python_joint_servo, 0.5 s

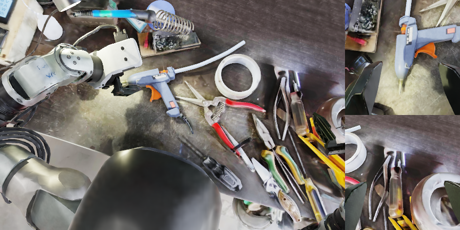R joints -30 -45 -30 -21 -8 76 80, 306 -265 128, 71 36 -61, 41 -91 -5, 82. L joints -43 87 -13 -30 -70 66 -26, 258 152 90, 35 -45 -82, -81 -58 -3, 63. Camera 110 8 653, 16 6 -98, 34 -94 0
right.servo_j([-0.524, -0.790, -0.522, -0.366, -0.146, 1.334, 1.388])
right.gripper.move(0.082)
left.servo_j([-0.744, 1.510, -0.233, -0.531, -1.222, 1.146, -0.451])
left.gripper.move(0.063)

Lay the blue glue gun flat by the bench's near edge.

left.servo_j([-1.099, 1.412, -0.555, -0.442, -0.957, 1.301, -0.734])
left.gripper.move(0.064)
